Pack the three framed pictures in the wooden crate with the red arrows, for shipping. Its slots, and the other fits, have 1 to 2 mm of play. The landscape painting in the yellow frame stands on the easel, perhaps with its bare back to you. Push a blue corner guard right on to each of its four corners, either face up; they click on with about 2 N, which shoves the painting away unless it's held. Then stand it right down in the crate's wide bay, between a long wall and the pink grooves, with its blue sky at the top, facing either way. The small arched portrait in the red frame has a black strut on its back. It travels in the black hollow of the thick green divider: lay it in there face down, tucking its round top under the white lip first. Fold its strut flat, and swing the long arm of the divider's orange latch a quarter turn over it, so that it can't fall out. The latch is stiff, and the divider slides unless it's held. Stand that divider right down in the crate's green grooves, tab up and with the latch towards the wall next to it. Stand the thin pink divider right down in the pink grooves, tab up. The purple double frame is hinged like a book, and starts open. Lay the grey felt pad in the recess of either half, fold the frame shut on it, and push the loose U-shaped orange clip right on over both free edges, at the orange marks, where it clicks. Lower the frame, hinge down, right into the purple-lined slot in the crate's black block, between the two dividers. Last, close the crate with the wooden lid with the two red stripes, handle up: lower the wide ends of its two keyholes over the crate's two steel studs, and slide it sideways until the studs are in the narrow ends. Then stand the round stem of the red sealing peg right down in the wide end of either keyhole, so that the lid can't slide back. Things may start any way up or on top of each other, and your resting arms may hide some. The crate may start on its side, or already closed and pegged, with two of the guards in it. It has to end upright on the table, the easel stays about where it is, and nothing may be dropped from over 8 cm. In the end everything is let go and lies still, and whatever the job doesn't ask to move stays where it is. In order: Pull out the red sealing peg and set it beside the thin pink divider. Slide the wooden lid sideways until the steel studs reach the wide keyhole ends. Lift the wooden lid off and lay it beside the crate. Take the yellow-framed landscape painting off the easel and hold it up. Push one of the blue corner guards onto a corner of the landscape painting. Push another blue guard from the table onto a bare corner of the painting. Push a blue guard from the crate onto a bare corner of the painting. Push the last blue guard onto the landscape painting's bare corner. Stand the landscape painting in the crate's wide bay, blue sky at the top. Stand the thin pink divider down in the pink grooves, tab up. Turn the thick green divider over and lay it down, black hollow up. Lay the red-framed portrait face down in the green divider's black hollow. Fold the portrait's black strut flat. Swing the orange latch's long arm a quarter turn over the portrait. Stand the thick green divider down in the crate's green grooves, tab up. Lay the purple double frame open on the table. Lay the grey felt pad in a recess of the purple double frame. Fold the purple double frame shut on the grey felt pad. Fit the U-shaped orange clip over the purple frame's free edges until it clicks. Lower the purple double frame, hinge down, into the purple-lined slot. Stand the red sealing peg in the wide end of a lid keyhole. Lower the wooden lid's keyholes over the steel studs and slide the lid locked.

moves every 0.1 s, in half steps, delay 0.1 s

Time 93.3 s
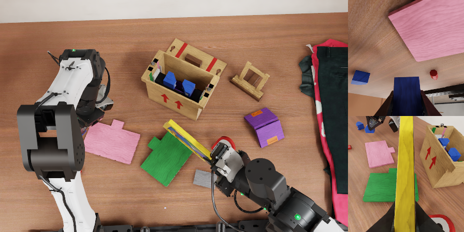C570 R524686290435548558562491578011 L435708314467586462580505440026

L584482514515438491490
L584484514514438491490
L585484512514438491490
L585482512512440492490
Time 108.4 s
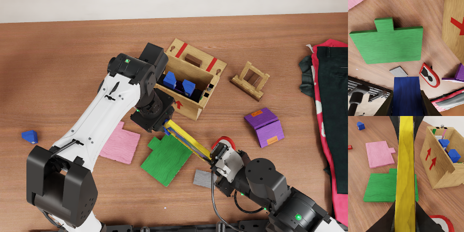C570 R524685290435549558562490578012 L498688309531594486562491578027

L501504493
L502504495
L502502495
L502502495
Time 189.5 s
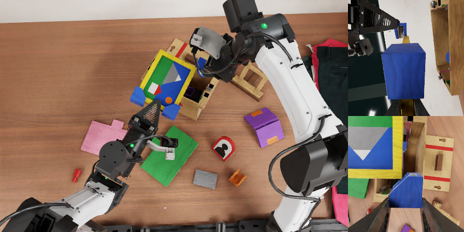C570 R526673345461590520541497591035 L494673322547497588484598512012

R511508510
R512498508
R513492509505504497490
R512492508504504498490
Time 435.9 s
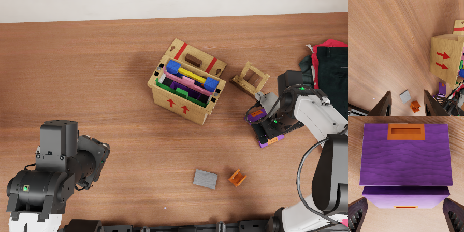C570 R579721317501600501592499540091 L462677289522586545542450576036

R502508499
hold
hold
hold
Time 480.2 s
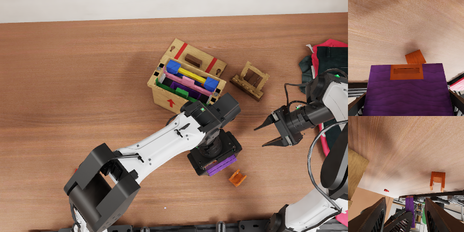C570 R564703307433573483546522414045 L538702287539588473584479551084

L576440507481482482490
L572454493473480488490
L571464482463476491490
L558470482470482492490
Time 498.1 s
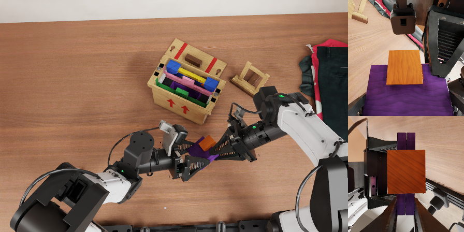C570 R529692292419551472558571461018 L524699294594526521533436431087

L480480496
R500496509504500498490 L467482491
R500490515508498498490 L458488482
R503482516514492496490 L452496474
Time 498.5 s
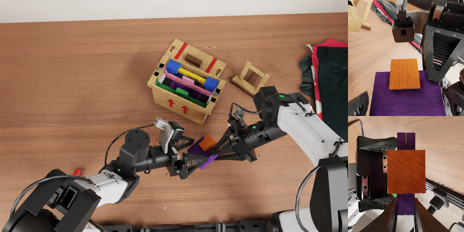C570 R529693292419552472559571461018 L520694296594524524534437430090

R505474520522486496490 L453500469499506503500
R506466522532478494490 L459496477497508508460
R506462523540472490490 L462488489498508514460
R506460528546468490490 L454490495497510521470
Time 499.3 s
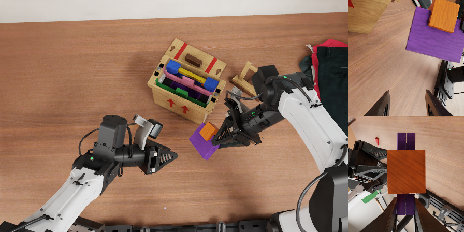C570 R530684298430567473570571494018 L502698294585551516550432446040

R504482542542464485490 L432498510502512537500
R501480546542464485490 L429508513498512538500
R499480549542464485490 L424518511494510540500
R497482550542466485490 L423522509491510542500
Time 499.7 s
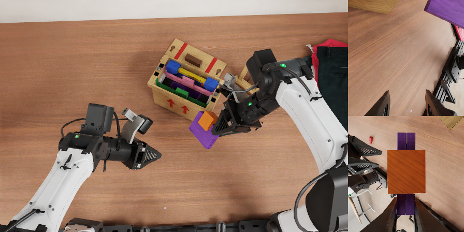C570 R530680304439576477574565520018 L490698294573568507562438451040

R498482552541466483490 L420524508487508543500
R494482558543466484490 L419524507483508545500
R492484563543466484490 L417526506481506544500
R490486564543466484490 L416526504479506545500
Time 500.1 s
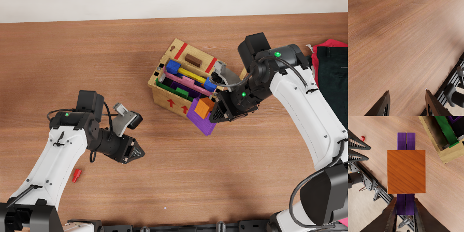C570 R529677312448584485573553544018 L478701295556583497574448456040

R489488567543466482490 L414528500475506547500
R486488570543464484490 L415526497473504546500
R486488575545464483490 L412526496471502547500
R485490577545466483490 L412522495473502546500
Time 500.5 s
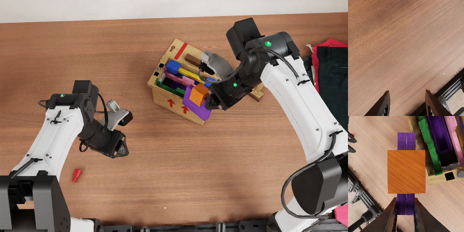C570 R526675321456590494567537564018 L466704296536592484584460462040

R482490579545466483490 L412520495474502548500
R480486580545466483490 L412518495474502548500
R479482583547466483490 L412516495471502547500
R483496567540470486490 L410514495470498549500
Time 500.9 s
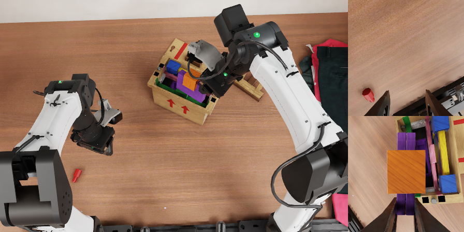C570 R522674333462592507557517580018 L453707297514595471590475465040

R488512550534476487490 L410512495471494551500
R495536531519484489490 L410516491473496550500
R500554515507490490490 L415520484474498545500
R503556503499494489490 L432516481477500535500
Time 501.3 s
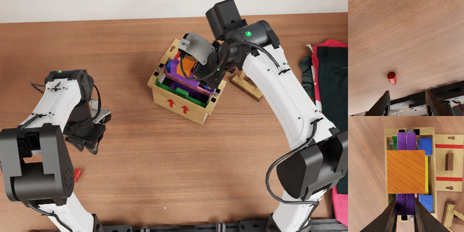C570 R519675341463591519549502587018 L441710297494591458594492468040

R503548503498496492490 L452516474480500524500
R502542504499496494490 L470516472485502516500
R503542503499496494490 L479518468487500510500
R503538503500496496490 L485522463485500507500
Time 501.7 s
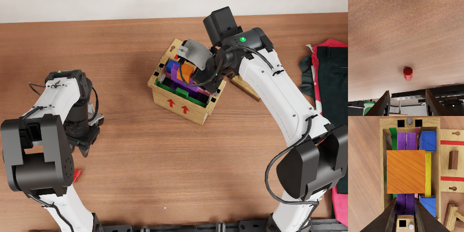C570 R519681341464592518548501588018 L434713296483587453595501468040

R503534501 L487524458482500504500
R503524501 L491518462484500503500
R503522501 L494512468486500502500
R503522503 L495508471487500501500
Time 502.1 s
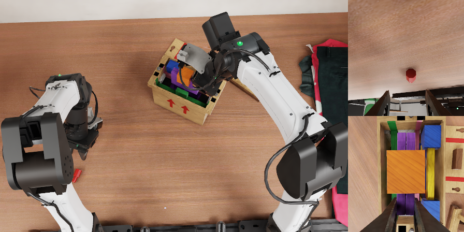C570 R519685341465592518547501588018 L433715295481585451595502467040

R503526501 L496508473487500501500
R503522501 L498508472487500501500
R503516501 L498508472489500501500
R503512503 L498506477491500500500
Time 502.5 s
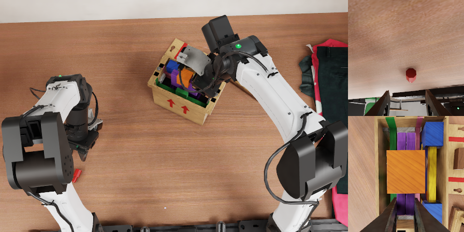C570 R519688341465592517547501588018 L433715293481584450594502467040

R503510503 L499502487
R503508503 L499500494
R503508503 L500500496
R503510501 L500500496
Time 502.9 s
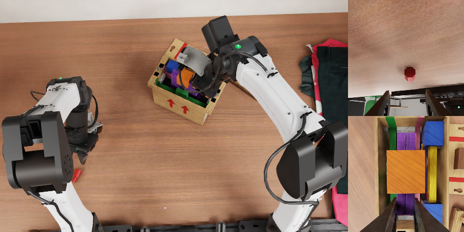C570 R519688341465592517547501588018 L432716292481583448595501467040

R503508501
R503508501
R501504502
hold
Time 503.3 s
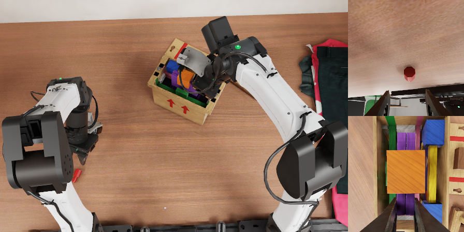C570 R520688341465592518546500589018 L432716291481583447595501467040

hold
hold
R500504500497500499490
R497506499
R497508499
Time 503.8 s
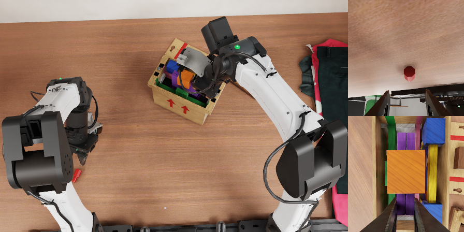C570 R520689341466592517546500589018 L432716291481583447594501467040

R497506499497500499490
R499508498
R499512498495500498490
R499512498
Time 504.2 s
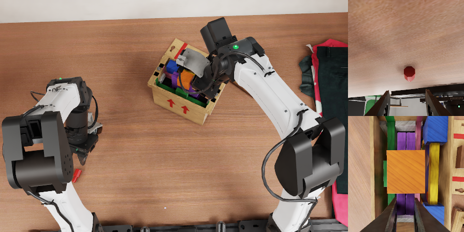C570 R520691341467593516546501589018 L432716291481583447594501467040

R497512499
R499506498
R499504498497500499490
hold
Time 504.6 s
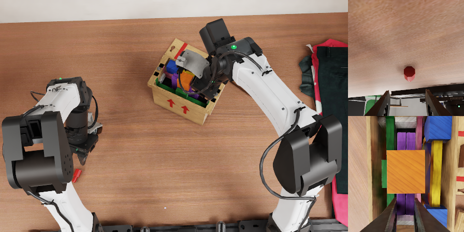C570 R520693341467593515546502589018 L432716291481583447594501467040

hold
hold
R499496498
R499496498
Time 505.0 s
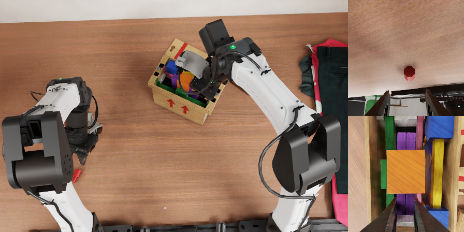C570 R520694341468594514546503589018 L432716291481583447594501467040

R499496498
R498496501
R498496501
R498496501
R498496501
R498496501
R498496501
R498496501
R498504501
R499512503
R499520503
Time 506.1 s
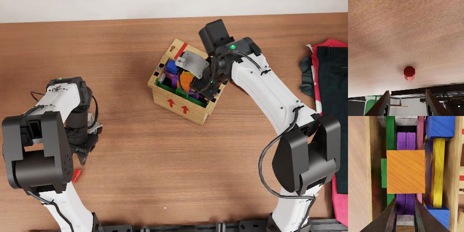C570 R520693341468594514546503589018 L432716291481583447594501467040

R498528501
R501538497500500500490
R502544495
R504540494
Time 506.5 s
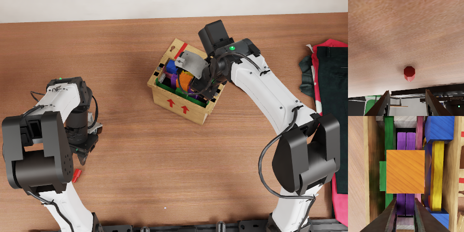C570 R519695342467593515546502589018 L432716291481583447594501467040

R505534496
R505534496
R505532496
R505532496
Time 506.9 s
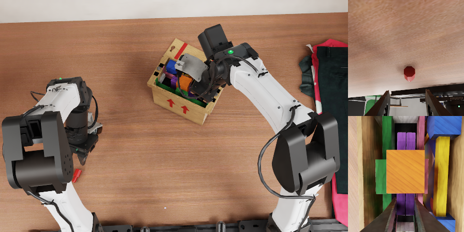C570 R519698342467593515546502589018 L432716291481583447594501467040

R505532496500502500490
R504532494
R506526493
R504516494
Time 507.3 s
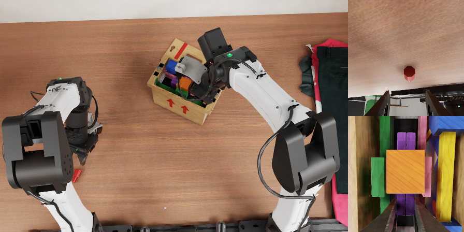C570 R519700341467593516546501589018 L432716291481583447594501467040

R504514494
R504514494
R504512494
R505508496
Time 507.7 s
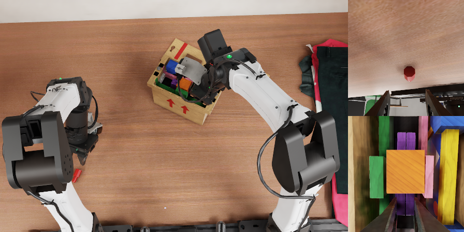C570 R519701341467593516546501589018 L432716291481583447594501467040

R505506496
R505506496
R505504496
R505504496
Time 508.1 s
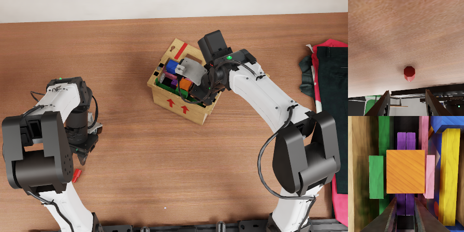C570 R519702341467593516546501589018 L432716291481583447594501467040

R503504497
R503504497
R503504497
R503504497
R504504498
R504504498
R504504498
R504504498
R504504498
R503504497
R501502497
R501502497
hold
R508492512500502500514 L498510492500498500500
R513482523503504501509 L499520483
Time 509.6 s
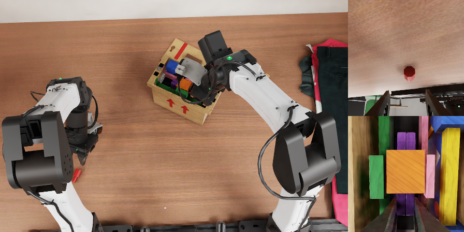C570 R519702341467593516546501589018 L432716291481582447594501467040

R510464522505504502506 L496532478501496502500
R507448521508504503500 L495536476
R510422522509502505500 L492532477
R505398526512500508500 L492530482
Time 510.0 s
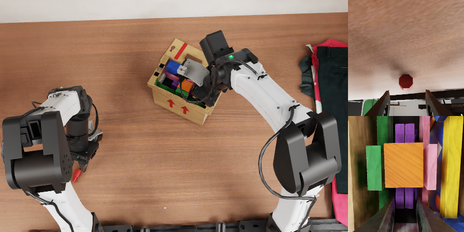C570 R522702339469594513547503588025 L432721286482582446595500469040

R511400557514500511500 L491520491
R519412588517498512500 L491514495
R514434584517498512500 L493508499
R516466583511498510514 L495506503
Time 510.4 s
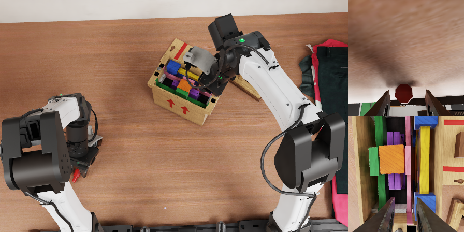C570 R526691344469594513549504587025 L431725283483582445595500470040

R514474584511496510514 L495504504
R519470603515496513507 L494502507
R516468583515498513500 L494502507
R512478583517498512500 L494502507
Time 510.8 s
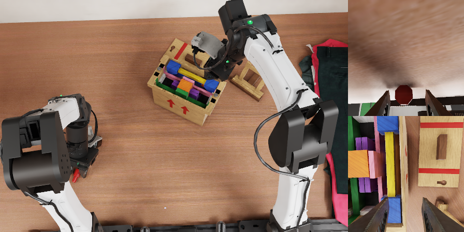C570 R531692357468594513551505586039 L431725283483582446595500470040

R507486587517496512500 L495502504
R509494600517498512500 L497502503
R510494579514498511500
R503508569514498511500
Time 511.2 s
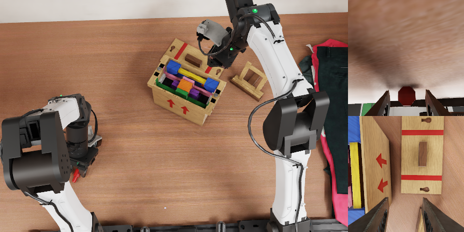C570 R533694366466593516551504586039 L431725284482582446595501469040

R491518566516498515500
R486532575517498514500
R490522560515500513500
R487524548514500511500
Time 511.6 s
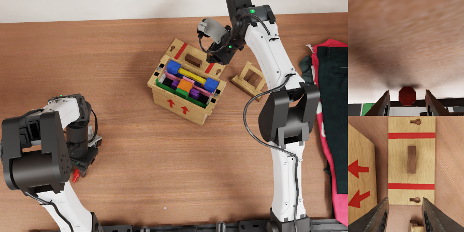C570 R533703374463591518551504586039 L431725284481582446595501469040

R482520542514500511500
R479530530510500511500
R479538521504502509500
R479538516502502508500
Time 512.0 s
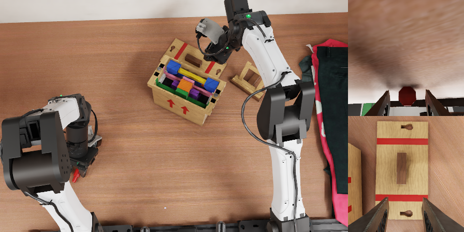C570 R531709379461589523551500586039 L431725284481582446595501469040

R483522515502502508500
R479510512503500507500
R472504511506498508500
R468502508506498508500
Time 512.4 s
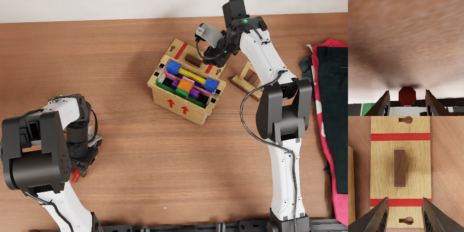C570 R531714379461589523553501585039 L431725284481582446595501469040

R465500505505498506500
R463494506505498506500
R465490510508498507500
R470490512507498506500
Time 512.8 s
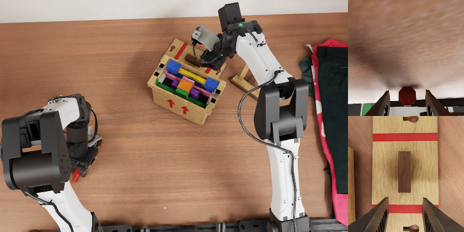C570 R528717378460589523552501585039 L431725284481582446595501469040

R476486511507498506500
R480482514507498506500
R483482515507498506500
R483482515507500506500
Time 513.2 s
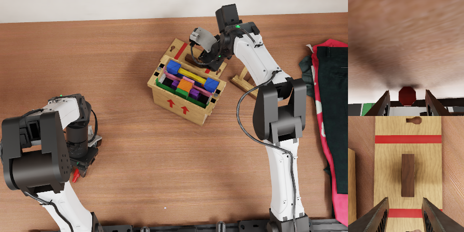C570 R527717378460589522552502586039 L431725284481582446595501469040

R483482515507500506500
R484482514507498506500
R484482514507498506500
R488484512507498506500
R491484513506500504500
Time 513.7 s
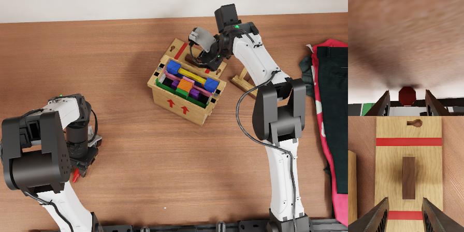C570 R526717378459588523552501586039 L431725284481582446595501469040

R495488509
R498492505
hold
hold
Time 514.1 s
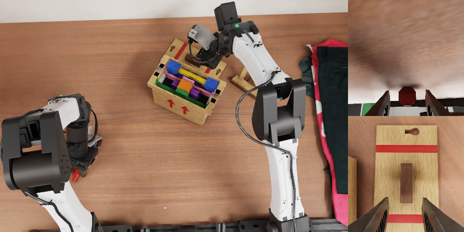C570 R525715380458587525552500586039 L431725284481582446595501469040

hold
R494510505 L500500500500500500461
R488520508 L500500500500498500461
R484530512501500502500 L498500501500500500485
R485536509 L499500503503500501485
